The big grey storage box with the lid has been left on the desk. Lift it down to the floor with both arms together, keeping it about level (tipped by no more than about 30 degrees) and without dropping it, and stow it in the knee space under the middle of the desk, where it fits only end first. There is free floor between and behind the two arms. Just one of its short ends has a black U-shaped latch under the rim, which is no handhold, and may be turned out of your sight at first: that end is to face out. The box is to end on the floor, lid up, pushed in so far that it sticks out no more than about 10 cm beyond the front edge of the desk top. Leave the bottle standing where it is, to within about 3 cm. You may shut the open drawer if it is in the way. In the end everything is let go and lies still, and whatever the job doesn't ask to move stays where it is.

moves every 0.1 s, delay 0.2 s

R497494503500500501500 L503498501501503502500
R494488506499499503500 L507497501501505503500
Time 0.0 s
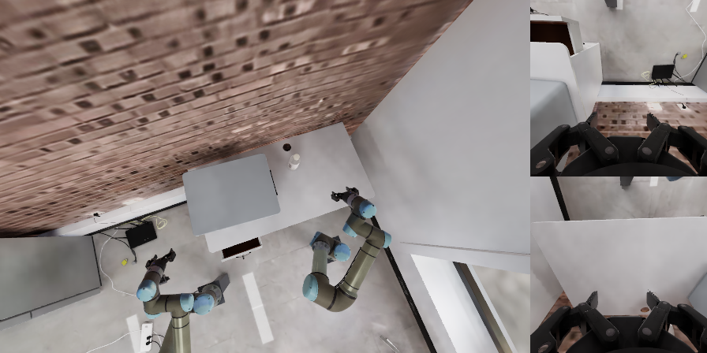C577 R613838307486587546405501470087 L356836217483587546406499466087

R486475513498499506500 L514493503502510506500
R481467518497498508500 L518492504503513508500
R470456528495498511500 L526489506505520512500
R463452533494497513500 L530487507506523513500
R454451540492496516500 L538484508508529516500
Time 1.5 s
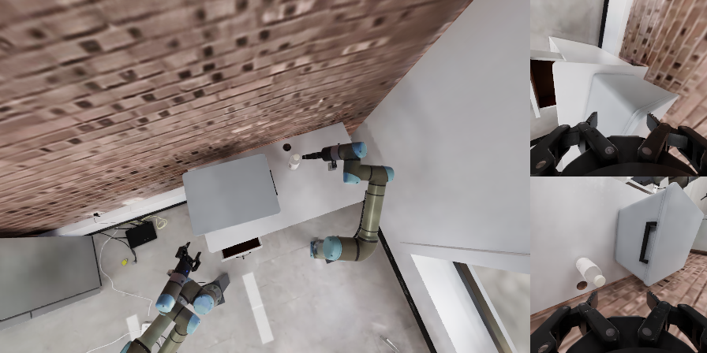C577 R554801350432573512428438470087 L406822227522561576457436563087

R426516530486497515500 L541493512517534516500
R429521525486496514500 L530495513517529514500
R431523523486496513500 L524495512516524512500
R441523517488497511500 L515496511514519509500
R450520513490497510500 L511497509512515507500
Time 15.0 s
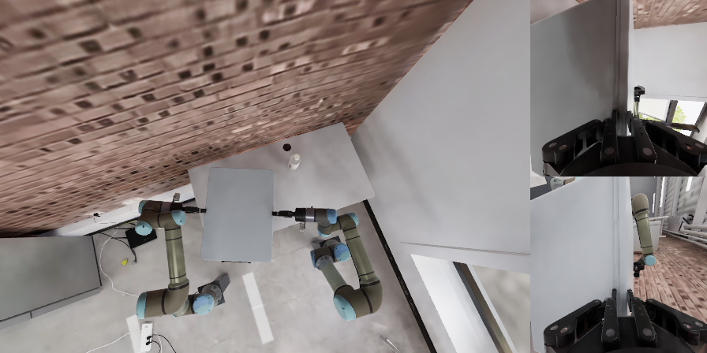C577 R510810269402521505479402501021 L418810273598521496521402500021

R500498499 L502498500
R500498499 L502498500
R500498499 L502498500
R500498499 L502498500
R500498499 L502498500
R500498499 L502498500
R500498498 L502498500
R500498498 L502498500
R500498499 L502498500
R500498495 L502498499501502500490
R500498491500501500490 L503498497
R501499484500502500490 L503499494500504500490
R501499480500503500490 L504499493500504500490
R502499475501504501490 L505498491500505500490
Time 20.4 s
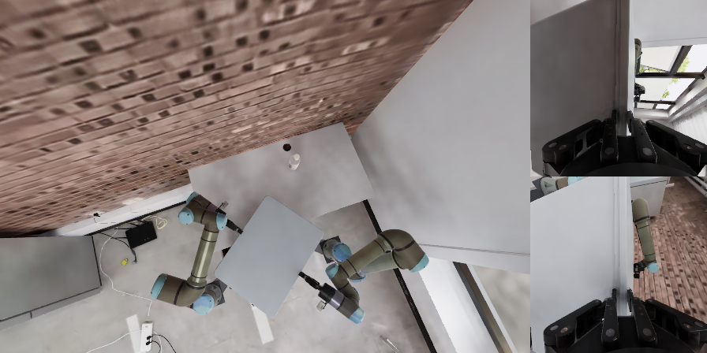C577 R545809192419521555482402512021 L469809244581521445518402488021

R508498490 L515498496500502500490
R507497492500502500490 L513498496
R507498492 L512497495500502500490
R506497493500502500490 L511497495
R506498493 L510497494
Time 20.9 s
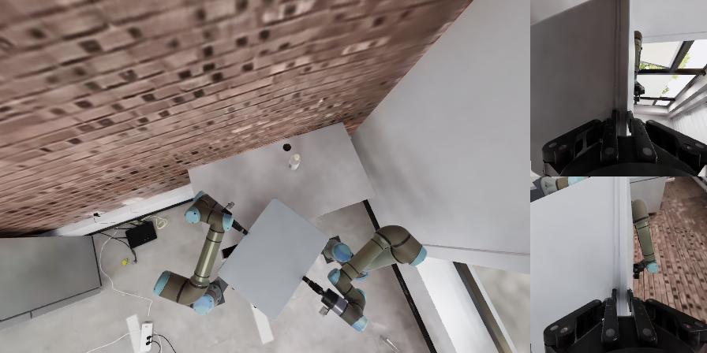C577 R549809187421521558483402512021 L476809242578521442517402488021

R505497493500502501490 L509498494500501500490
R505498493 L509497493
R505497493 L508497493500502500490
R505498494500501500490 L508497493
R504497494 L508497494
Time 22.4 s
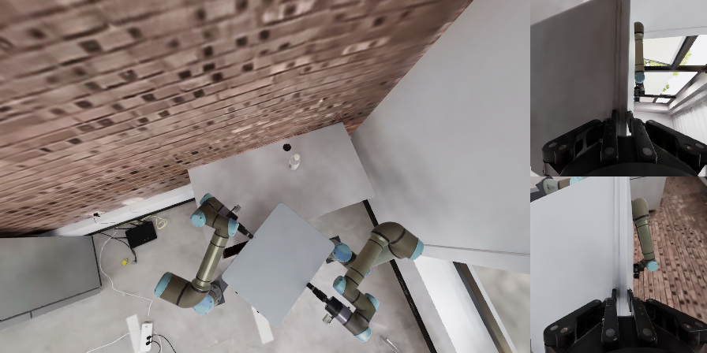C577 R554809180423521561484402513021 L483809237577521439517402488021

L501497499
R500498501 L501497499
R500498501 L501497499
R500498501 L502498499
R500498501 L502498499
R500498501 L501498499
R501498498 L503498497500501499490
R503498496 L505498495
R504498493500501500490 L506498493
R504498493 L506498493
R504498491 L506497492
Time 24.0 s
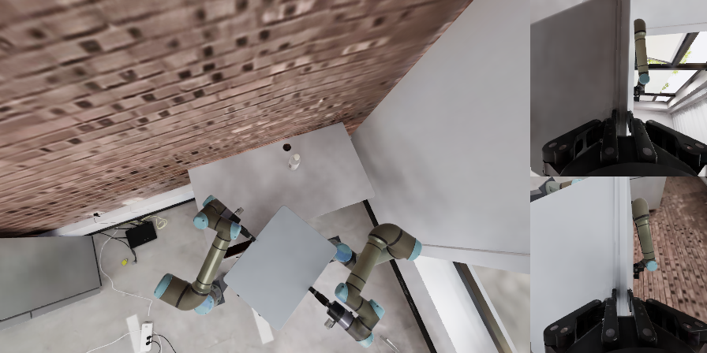C577 R557809175424521562484402513021 L486809233575521438517402488021

R506500486500501500490 L508499487501501499490
R507500485 L509499486
R507501481 L510499482
R508501479 L511500480500501500490
R509502474500501500490 L513501476
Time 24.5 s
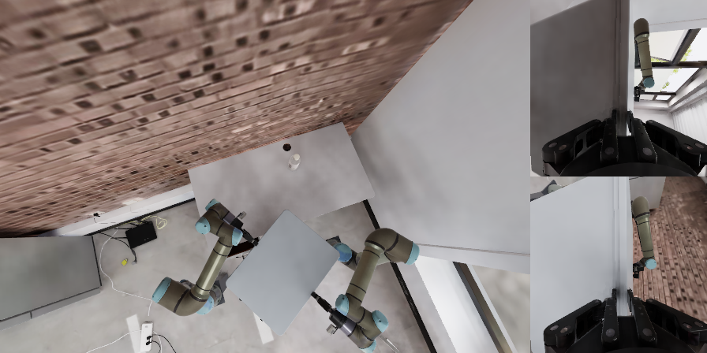C577 R560809168425521563484402513021 L489809227575521437516402487021

R510503471 L514502473
R510505469500502500490 L514503471500501500490
R510506469 L514504471500502500490
R510507469500502500490 L515505472
R509508469500502500490 L514506471500502499490
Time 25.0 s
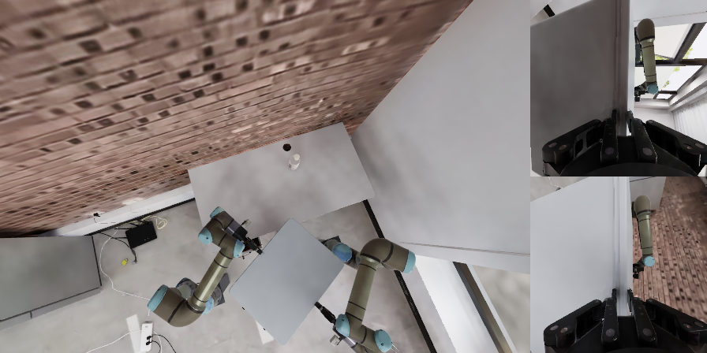C577 R564811156426521564484402514021 L495811216574521436516402487021

R509509469 L514506472
R509509469500502500490 L514506473500502499490
R508509470500503500490 L514506473500502500490
R508510470500503500490 L514507474500503500490
R508511471500503500490 L514508475500503499490
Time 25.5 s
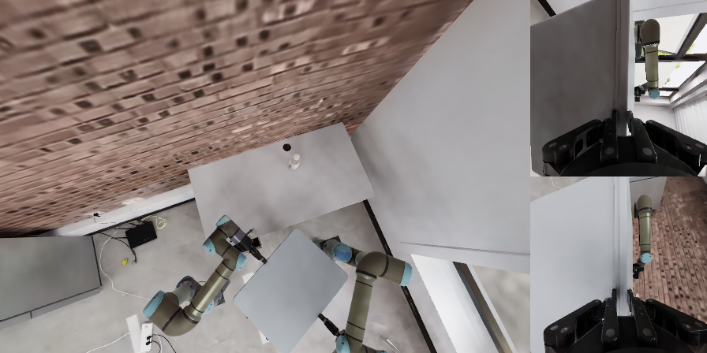C577 R569815141428521566485402514021 L501815204572521434516402486021

R508511472 L514508475500503499490
R507511472500503500490 L514508476
R507511473 L513508476500502499490
R506511473500503500490 L513509477500503499490
R506512474500503500490 L513509477500504499490
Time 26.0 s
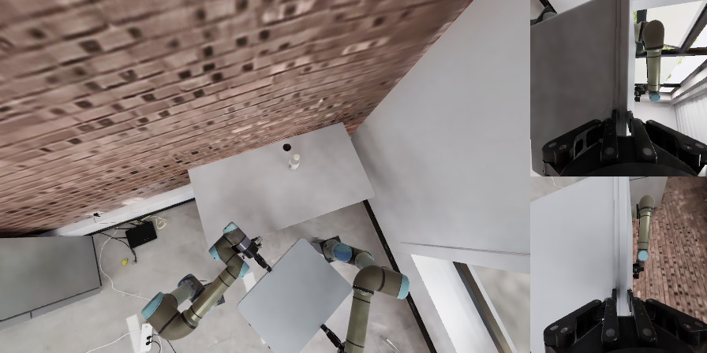C577 R572820128431521569486402515021 L508820193569521431515402485021

R506512474500503500490 L513509478500503500490
R507513475500503500490 L513510478500503500490
R506513476 L512510479
R506513476500503499490 L512512479500503499490
R506513476 L512513479
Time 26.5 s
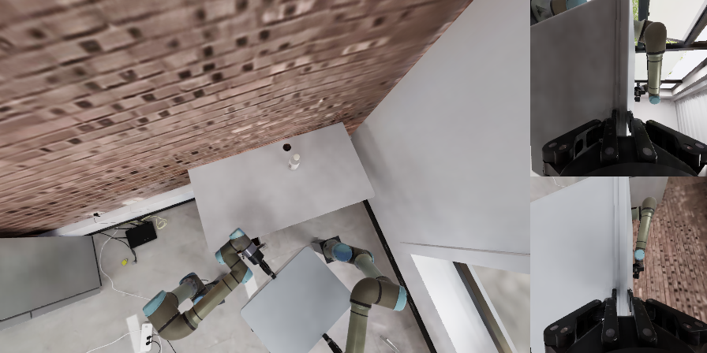C577 R575826116434520572487402515021 L513826184566521428515402485021

R506514476500503500490 L513513479499503499490
R506515477 L512513479
R506515477501503500490 L512514480500503500490
R506516478 L511514479
R506516478500503499490 L512516480500503500490
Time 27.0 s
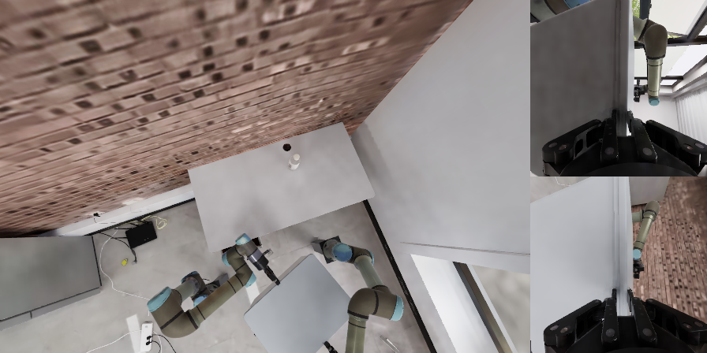C577 R578832104436521574487402516021 L519832175564521426514402485021

R507517478 L512517479
R507518478 L512517479500503500490
R507519478501502500490 L511518479
R506519478 L511519479
R507520479 L511521479499501500490
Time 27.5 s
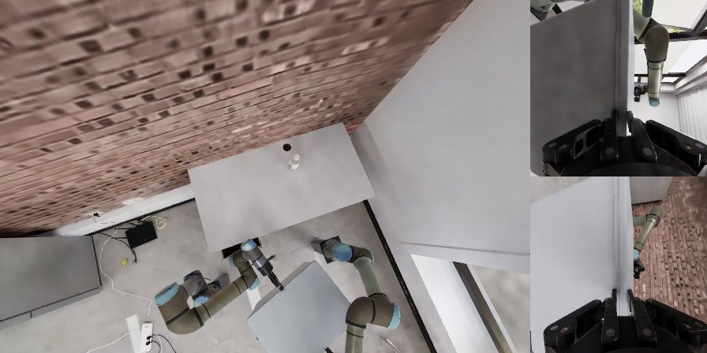C577 R582840094439521576487402517021 L524840166561521424513402484021

R508522480 L511521479
R507523479500501500490 L510522479500502500490
R507524479 L510523479
R508525480 L510525479
R509526482 L509526479
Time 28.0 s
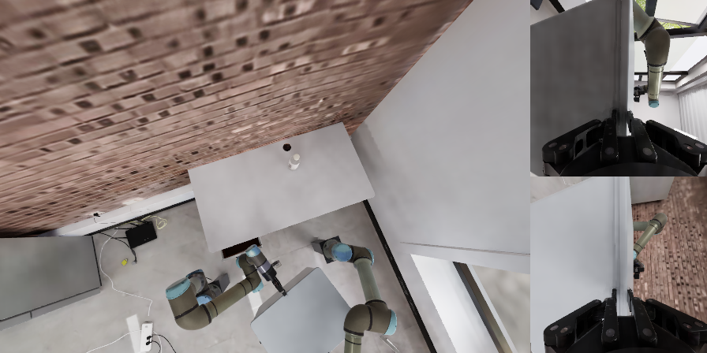C577 R585850084440521577487402516021 L529850157560521423513402484021

R508525483 L508525480
R508525484 L507525481
R507521487 L506521484
R506519490 L505519486
R504513494 L503513490
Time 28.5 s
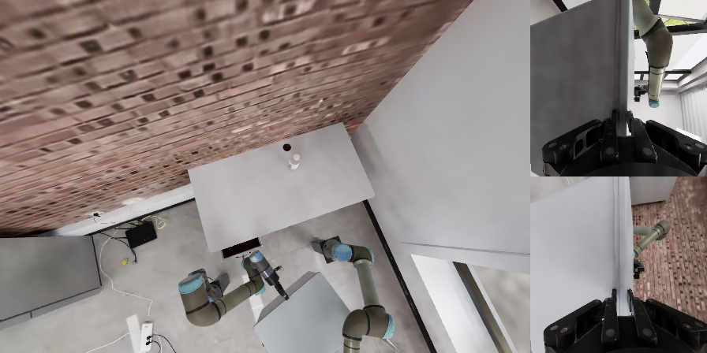C577 R589862075440521577487402516021 L533862148560521423513402483021

R503511495 L502510492500500500490
R501505498 L501504495
R500502499 L501502497
hold
hold
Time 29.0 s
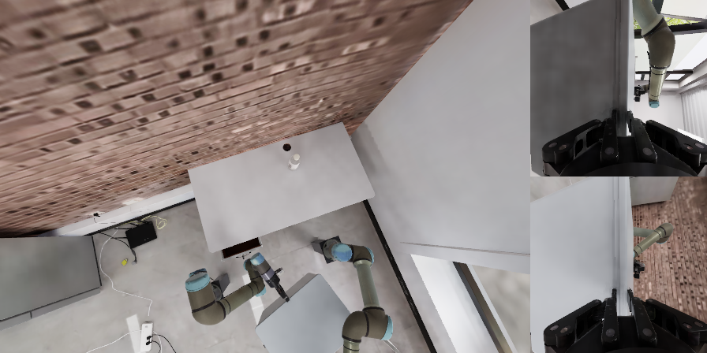C577 R591867072440521577488402516021 L534867145560522423514402483021

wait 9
R500503500 L500502497
R501506498 L501506495500500499490
R503512495500499500490 L502512492500499499490
R505516494 L503515489
R506521492500498500490 L503521487500499500490
R507525491 L504524486500499500490
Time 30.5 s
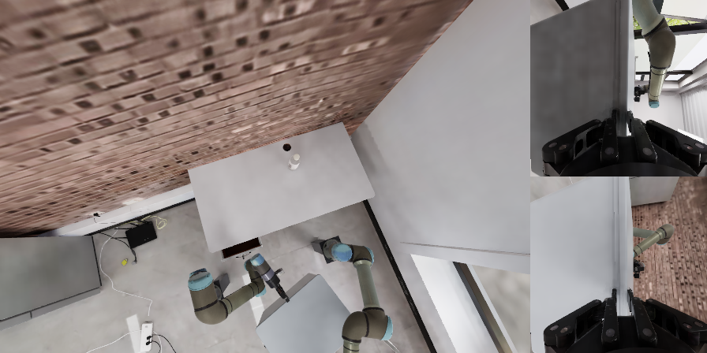C577 R592870071440521577487402517021 L535870143561521423513402484021

R508528491501498500490 L503527485500498500490
R508530492501497500490 L503528485500497500490
R508530494500497500490 L502530485500497500490
R508531494500497499490 L502530485500497500490
R508531496500497499490 L501530486500497499490
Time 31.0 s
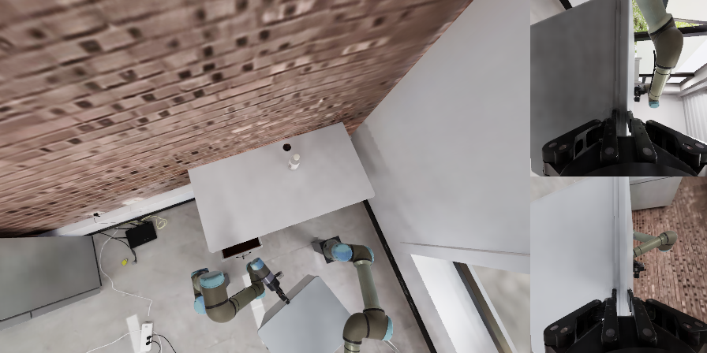C577 R596882067437521575487402516021 L536882137563521426514402484021

R508531497501496500490 L500530486500497499490
R508531498501496500490 L499530487500496500490
R508530498500496500490 L499530487500496500490
R508531500500496500490 L499531488500496500490
R508531501500495500490 L499531488500496500490
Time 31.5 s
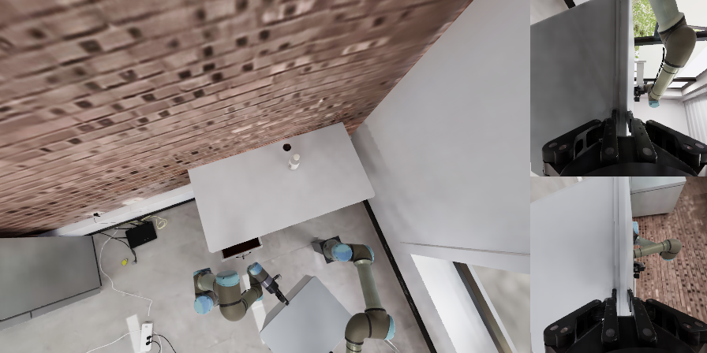C577 R600897065433521571486402515021 L536896132568521430515402485021

R508530502501495500490 L498530488500496500490
R507531502501495500490 L497530488500495500490
R507530503501495500490 L497530489499495499490
R507532504500494500490 L497531489500495499490
R507531505500494499490 L497531490500495499490
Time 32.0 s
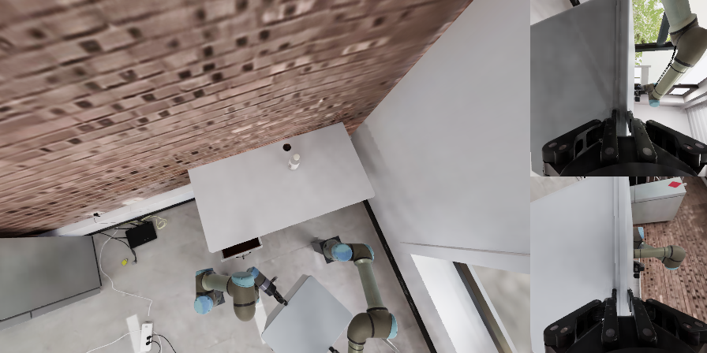C577 R604911066427521565485402514021 L535911127573521435516402486021

R507530505500494500490 L497531489500495500490
R507529506500495500490 L497531489500494500490
R507530507501494500490 L497531489500494500490
R506531508501494500490 L496531490500494500490
R506531508501494500490 L496530490500494500490
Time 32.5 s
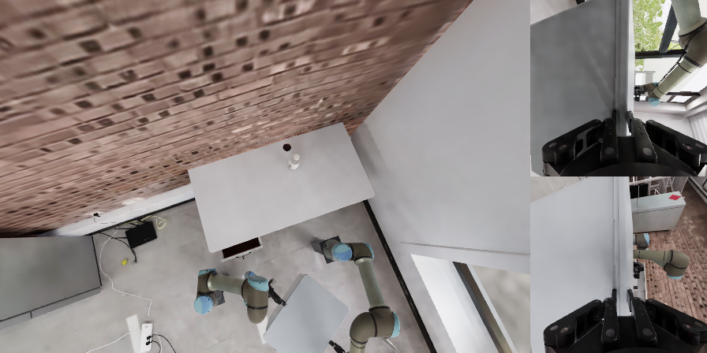C577 R608926068421521558484402513021 L534926122578521442517402487021

R506531508500494500490 L497530490500494500490
R506531508500494499490 L497530490500494499490
R505532509500494500490 L497530490500494499490
R505531510501494500490 L496530490500494499490
R505531511501493500490 L496529490500494499490
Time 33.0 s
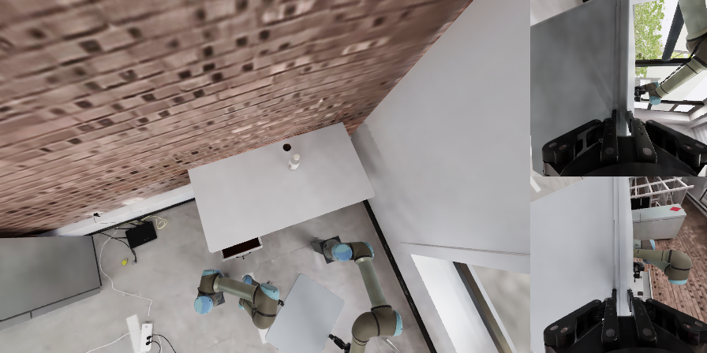C577 R611940071416521550482402511021 L532940118584522450519402489021

R505531511501493500490 L496529490499494499490
R505531511500493500490 L497529490499493500490
R504531512500493500490 L497529491500493500490
R504530513501493500490 L497529491500493500490
R503531513501493500490 L497529491500493499490
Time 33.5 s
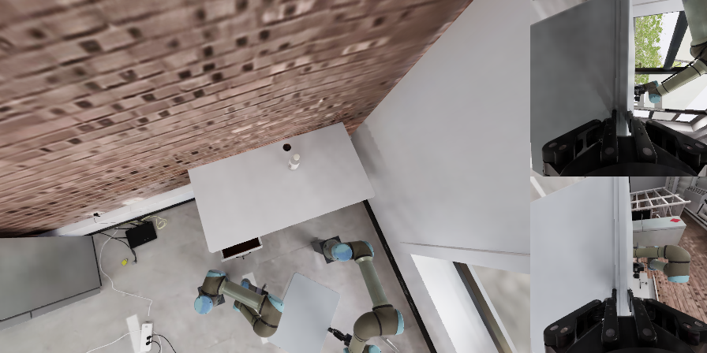C577 R614954076411521541481402509021 L530954114589522459520402491021

R503530512501493500490 L497529490499493499490
R503530513500493500490 L497528490500493499490
R503530514500493500490 L497527490500493499490
R502530515500493500490 L497528490500493499490
R502530515501493500490 L497528490499492499490
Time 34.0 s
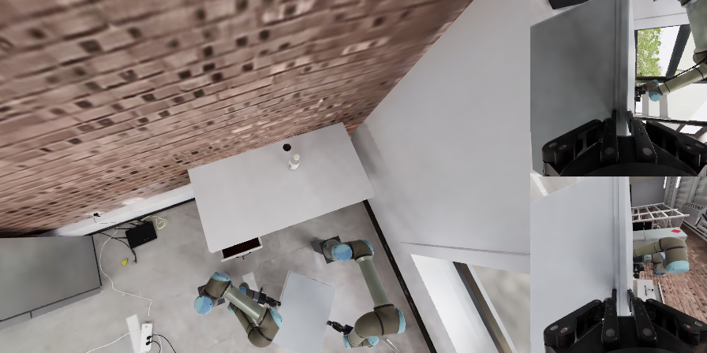C577 R616968082407521530480402507021 L529968110593522470520402493021

R502530515501492500490 L497528489499492500490
R501530516501492500490 L497527489499492500490
R501529516500492500490 L497528490500492500490
R500528516500492500490 L498527490500492499490
R500527516501492500490 L498526490500492499490
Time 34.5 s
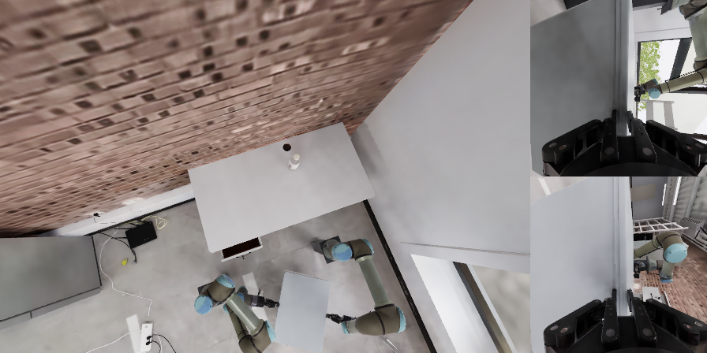C577 R617982088404521519479402504021 L527982106596521481521402496021

R500525515501492500490 L498524490500493500490
R499523515501493500490 L498523490499493500490
R499521514500493500490 L499520491499493500490
R499519513500494500490 L499519491500493499490
R498517512500494501490 L499516492500494500490
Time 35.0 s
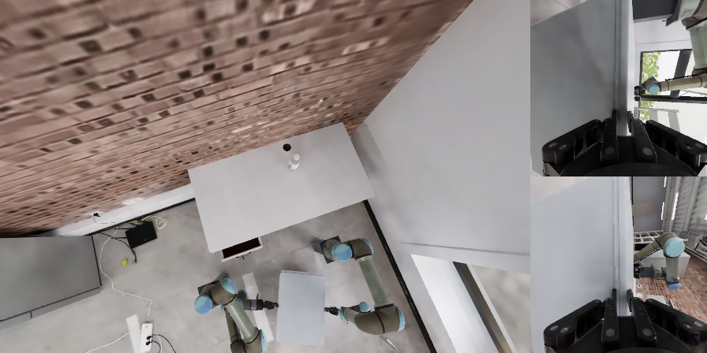C577 R618994095403521507479402502021 L526993101597521493521402498021

R498515512500494501490 L499515493500494500490
R498513511500494500490 L499512493499495500490
R498511510501495500490 L499511493500495499490
R498509508501496500490 L499508494500496500490
R498507507501497500490 L499507495500496500490
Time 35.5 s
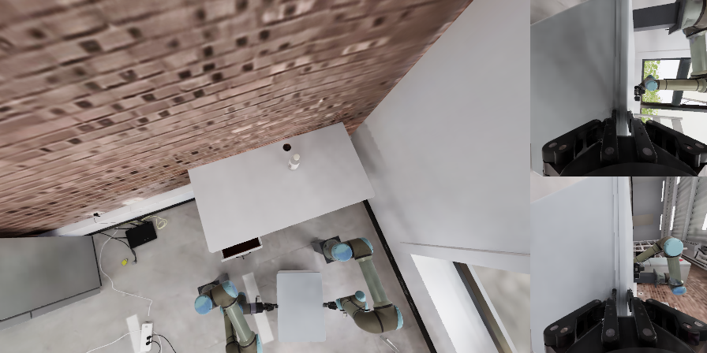C577 R618999100402521497479402500021 L526999098598521502521402500021

R499503504 L500503497
hold
hold
hold
R499500500500499501524 L500500499500500500524
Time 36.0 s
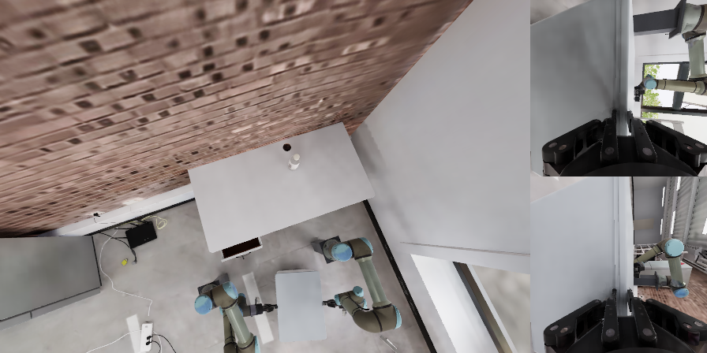C577 R617999102402521494479402499021 L525999096598521506521402501021

R499500500500500501524 L500500499500500500524
R499500500500500500524 L500500499500500500524
R500501500500500499515 L500499499500500500513
hold
hold
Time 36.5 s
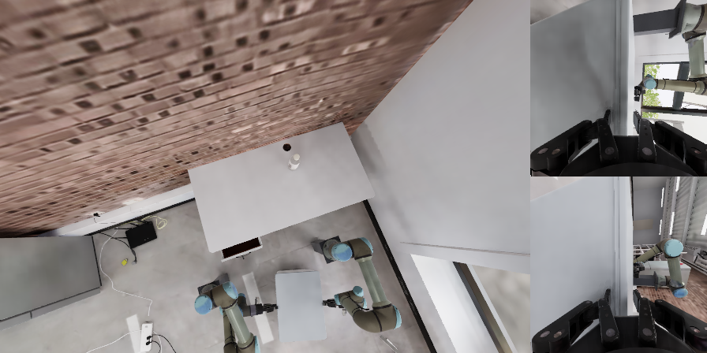C577 R617999103402521494479402498044 L525999096598521506521402501044

hold
hold
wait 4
R504499501500500500540 L493498500500500500540
R508498501500500500540 L486496500500500500540
R513491500499500500540 L487481498500500501540
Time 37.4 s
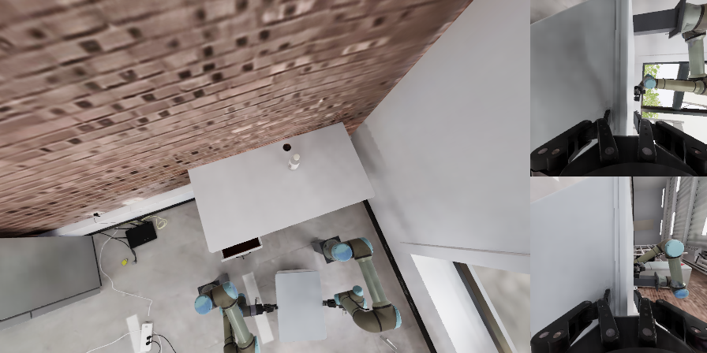C577 R617999103402521493479402498045 L525999096598521506521402501045

R515485499499500500529 L492467497500500502529
R510473499499501500516 L512462480498501511516
R505465500 L527470464497501519500
R500459500500505500500 L541483451496501527500
R500460501500507500500 L542492448496501529500
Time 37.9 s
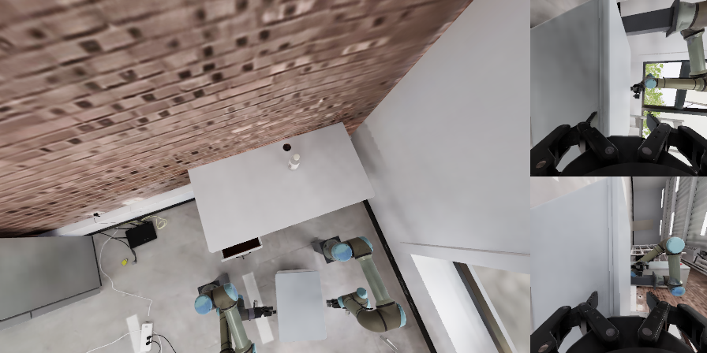C577 R622997103402521494479402498087 L524992091596529505529404502087

R499464502499511500500 L543498448495501530500
R499468502499513500500 L542498449495501528500
R499473503499517500500 L541500450496501528500
R499475504499520500500 L541501449496502528500
R499477507499524500500 L542502449496501528500
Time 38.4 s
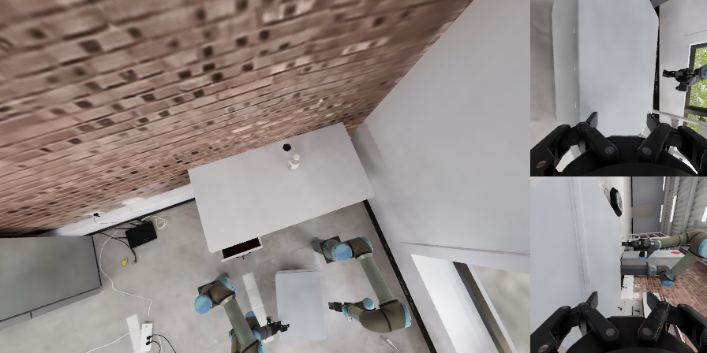C577 R621981105403521509479402501087 L543989068573569501569427506087

R498477508499527500500 L542504448495501528500
R498476509499531500500 L542506449496501528500
R498474509500534500500 L541508450496502528500
R499474509500534500500 L538510453496502526500
R499475508499532500500 L534513457497501525500
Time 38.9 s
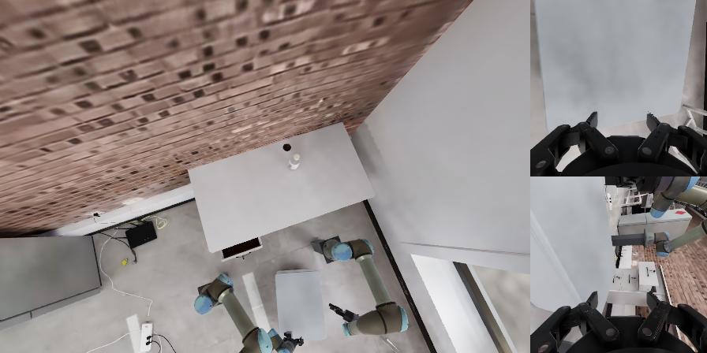C577 R621971109414520548482402510087 L562991044535594495594466508087

R499479507499527500500 L527524467498501520500
R499480506499524500500 L522535474498501516500
R500484505500519500500 L511542487498500509500
R500486503500516500500 L505542495499500504500
R500491501500511500500 L500534501
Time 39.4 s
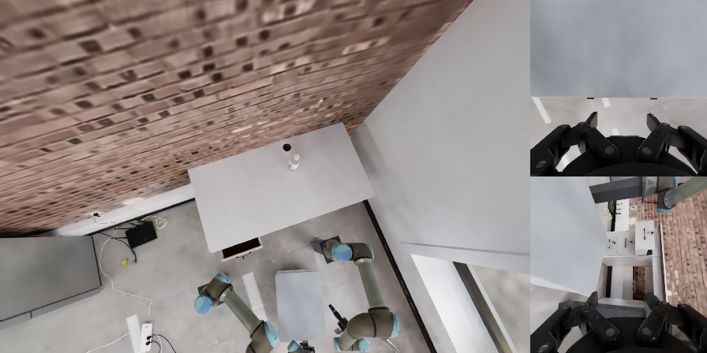C577 R620961113445521581488402517087 L575999027502599490600498506087

R499493501499508500500 L501526501
R500496500499504501500 L500513501
R500497499 L500507501
hold
L500502501
